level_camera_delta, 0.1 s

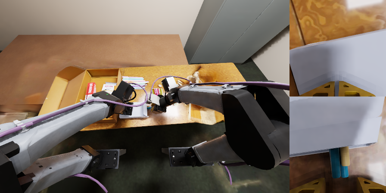R 55 551 209, -55 83 0, 9 6 99, 27. L -102 524 190, 5 96 27, 99 -1 -15, 0. Camera 565, 1 89 46, 100 -1 0

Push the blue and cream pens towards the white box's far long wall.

R503499504501501500495 L495511492496500502500
